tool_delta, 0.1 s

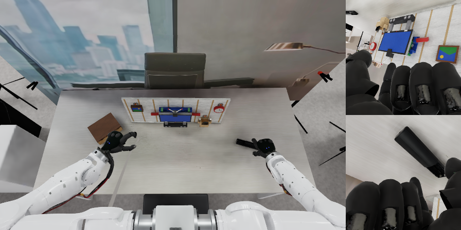R 461 1155 372, -23 96 14, -14 11 -98, 46, tips -29 -119 197, -17 -175 198, -19 -118 105, -9 -115 98, 5 -116 88. L -204 954 342, 85 52 6, 3 -15 99, 32, tips -23 135 201, -15 170 194, -13 122 113, 1 121 103, 13 122 91. Camera 1233, -1 89 45, 100 2 0

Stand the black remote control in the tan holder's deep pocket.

R512488511498495507502t501499500i501501500m500500500 L500500500500500500501t501500500i500500500r500500500l500500500
